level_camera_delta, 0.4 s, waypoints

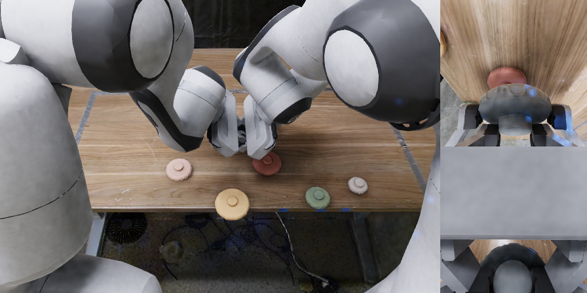R 60 668 560, -57 82 0, -1 0 100, 62. L 59 651 560, 71 70 1, -1 0 100, 25. Camera 781, 0 79 62, 100 0 0

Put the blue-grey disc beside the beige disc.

R500500500500499500459 L500500500500500500515
